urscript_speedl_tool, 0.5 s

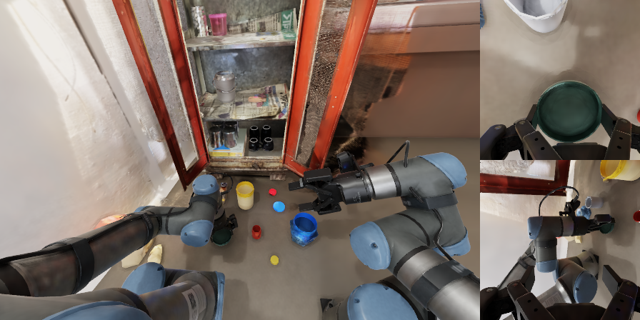R 122 401 305, -90 41 13, 40 91 -6, 87. L -113 710 363, 5 100 -2, 95 -4 32, 79. Camera 744, -4 65 76, 100 6 0

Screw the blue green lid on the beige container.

speedl(in_tool([0.000, 0.000, -0.001, 0.00, 0.00, 0.00]), a=5) # right
rq_move(1) # right
speedl(in_tool([-0.039, 0.080, -0.123, -0.45, -0.63, -1.47]), a=5) # left
rq_move(142) # left
